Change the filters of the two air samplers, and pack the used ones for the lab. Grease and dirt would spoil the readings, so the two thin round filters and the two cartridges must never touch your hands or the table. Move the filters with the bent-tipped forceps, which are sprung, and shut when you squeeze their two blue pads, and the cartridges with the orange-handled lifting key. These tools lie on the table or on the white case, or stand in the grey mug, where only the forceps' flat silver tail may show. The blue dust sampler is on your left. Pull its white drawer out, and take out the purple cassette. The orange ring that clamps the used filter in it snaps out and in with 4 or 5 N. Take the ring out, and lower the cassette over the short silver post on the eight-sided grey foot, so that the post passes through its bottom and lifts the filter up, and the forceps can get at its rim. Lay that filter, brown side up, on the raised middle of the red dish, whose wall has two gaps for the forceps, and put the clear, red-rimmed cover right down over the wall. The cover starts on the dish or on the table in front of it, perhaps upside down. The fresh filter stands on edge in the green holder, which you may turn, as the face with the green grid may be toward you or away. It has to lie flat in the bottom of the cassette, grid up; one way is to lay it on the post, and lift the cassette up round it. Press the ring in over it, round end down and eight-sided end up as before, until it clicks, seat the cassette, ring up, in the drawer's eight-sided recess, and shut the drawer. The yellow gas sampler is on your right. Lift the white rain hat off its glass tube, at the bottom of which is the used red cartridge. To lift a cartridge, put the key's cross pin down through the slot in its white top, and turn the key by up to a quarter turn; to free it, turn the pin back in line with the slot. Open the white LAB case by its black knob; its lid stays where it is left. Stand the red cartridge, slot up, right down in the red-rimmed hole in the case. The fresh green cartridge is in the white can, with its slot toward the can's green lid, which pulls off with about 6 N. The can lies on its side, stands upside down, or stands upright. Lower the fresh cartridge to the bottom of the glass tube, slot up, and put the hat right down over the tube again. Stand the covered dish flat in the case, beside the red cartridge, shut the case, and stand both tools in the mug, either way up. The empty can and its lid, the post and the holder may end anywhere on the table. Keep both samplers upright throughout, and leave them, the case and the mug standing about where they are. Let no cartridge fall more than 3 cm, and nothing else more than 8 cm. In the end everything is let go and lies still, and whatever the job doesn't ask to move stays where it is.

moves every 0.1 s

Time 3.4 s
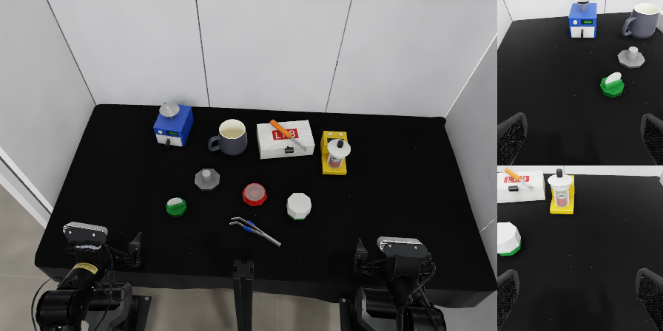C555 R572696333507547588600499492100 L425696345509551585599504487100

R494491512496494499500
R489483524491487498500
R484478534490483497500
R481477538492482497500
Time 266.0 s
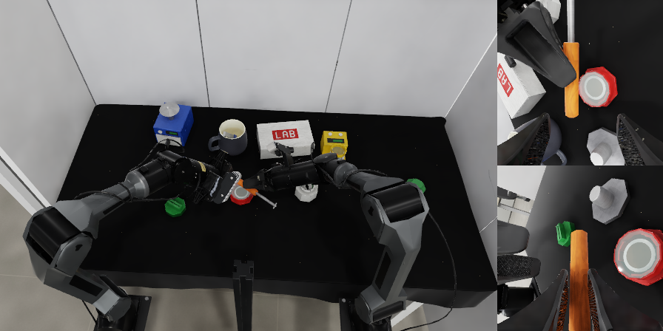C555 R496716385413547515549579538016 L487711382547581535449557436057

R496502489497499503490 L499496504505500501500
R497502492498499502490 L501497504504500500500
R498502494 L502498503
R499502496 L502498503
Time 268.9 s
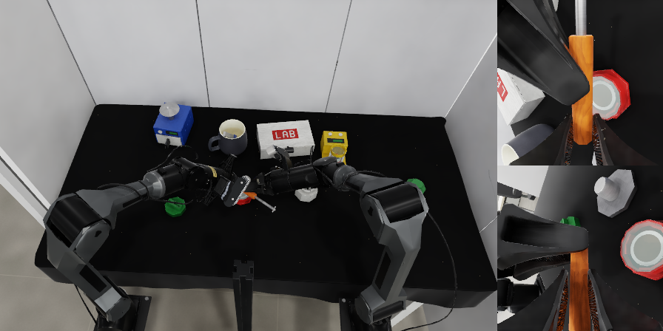C555 R495717383412546513547580537016 L492721388546579539450560438015

L501499501500500499495
L501499501500500500504
L501499500
R500499499500500500515
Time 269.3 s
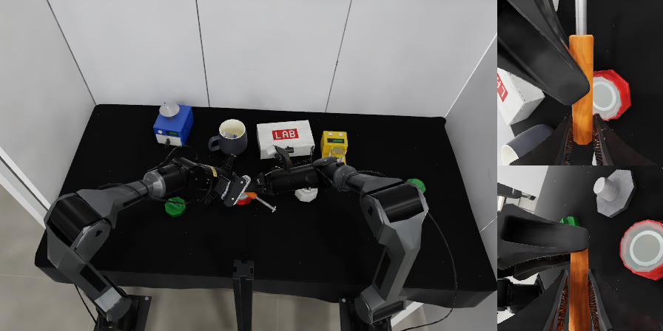C555 R495717383412546513547580536017 L492721388547579539450560438015

R499499499500500500515
R499499499500500500510
hold
L498501501
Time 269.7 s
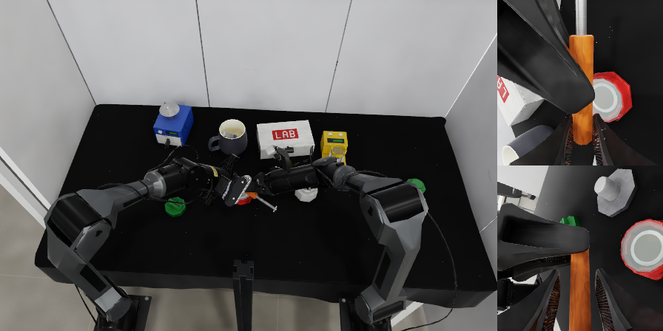C555 R495717383412546513547580537029 L493720388547579539450560437015

L498501500
R512494499
R523489498
R532485497
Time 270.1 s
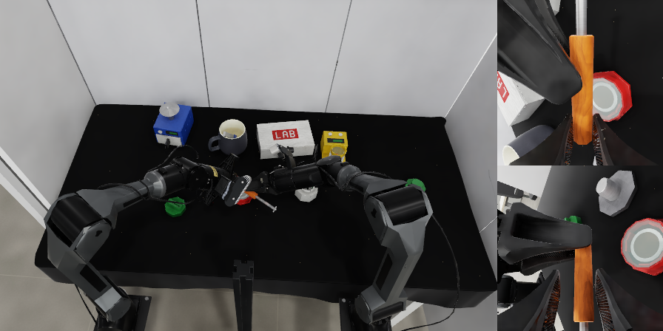C555 R497715383412545513546581537029 L493720388547579539450560438015

R536485497
R526500507502504494506
R515514517506509489506
R510523526509513485509
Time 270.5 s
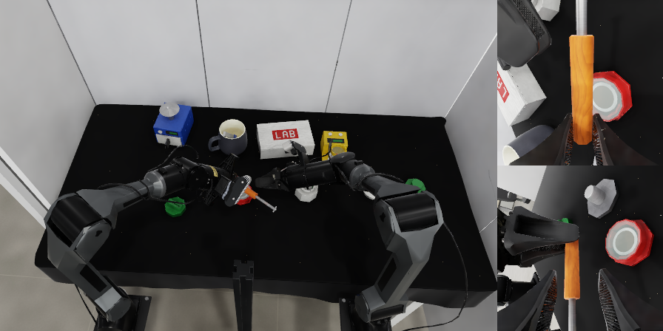C555 R506712384414548516550578537034 L493720388547579539450560438015

R510525530511515483506
R512522531512515483509
R514520530512514483506
R516517529513514483509
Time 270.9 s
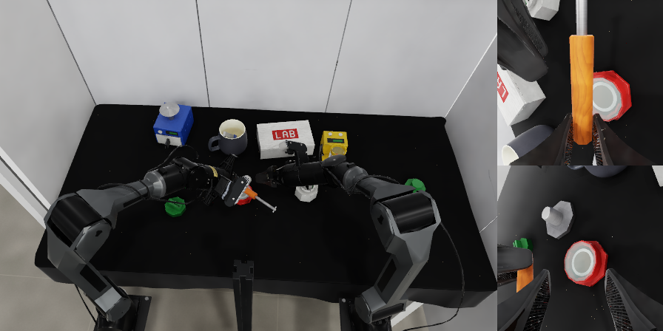C555 R509720394429560537571561535047 L492720388547579539450560438015

R517516529513514483507
R520513528513514483509
R521510527513515483506
R523508525513515483509
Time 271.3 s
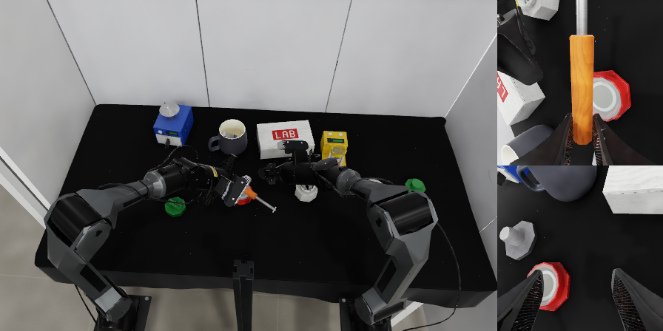C555 R513724402447565554584543532059 L492721388547579539450560437015

R524506524513515483506
R526503523513515483505
R527500522513515483500
R527498518512514484500
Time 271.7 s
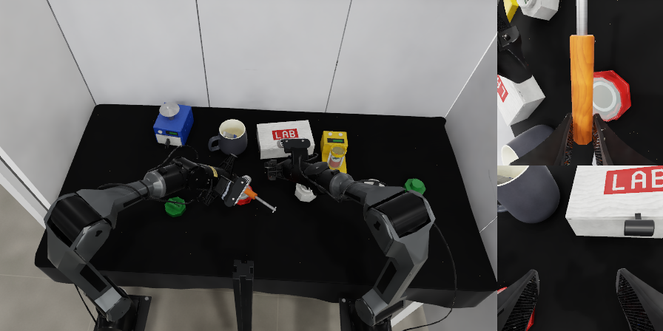C555 R520724408467564569594524523065 L492721388547579539450560437015

R525498515511512486500
R522498512509510488500
R515499508506507492500
R513499507505506492500
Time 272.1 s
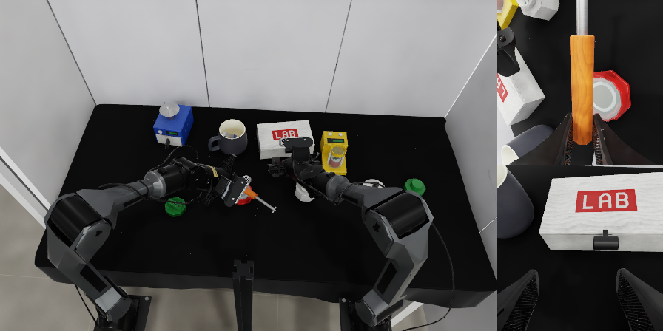C555 R525722411480560577598513516065 L492721388547579539450560437015

R512499505505505492500
R513499505505506492500
R514498506505506492500
R514498506505506492500
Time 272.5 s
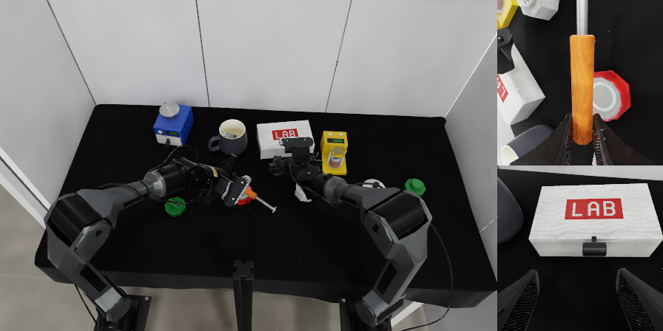C555 R527721412487558581599506511065 L492721388547579539450560437015

R513499505505505493500
R510500504503504495500
R507501503502503496500
R506502502501502497500
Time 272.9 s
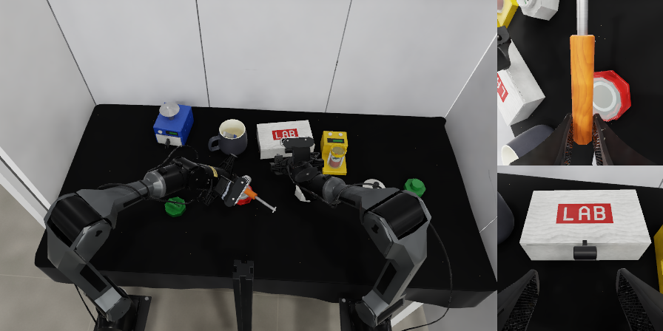C555 R529720413491556582600503509065 L492721388547579539450560437015

R505502502501502497500
R505501502501501497500
R505502503501501497500
R504501502
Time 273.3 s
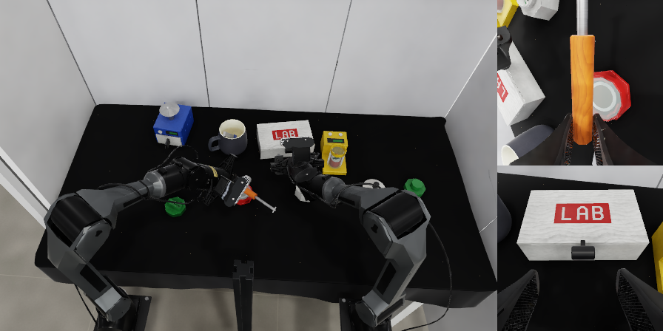C555 R529721413492556583600502508065 L492721388547579539450560437015

R503501502
R502500501
hold
hold
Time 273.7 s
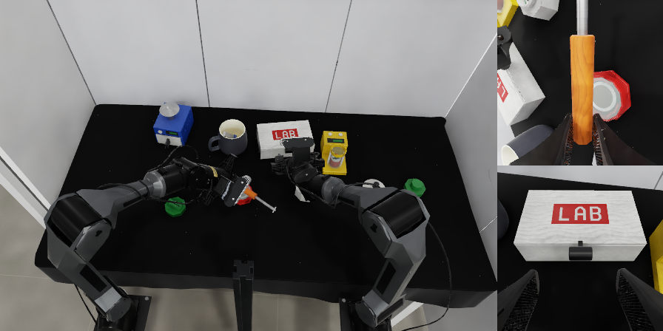C555 R530721413493555583600500508065 L492721388547579539450560437015

hold
hold
R500508513500501500474 L500500500500500500490
R500516525500501501474
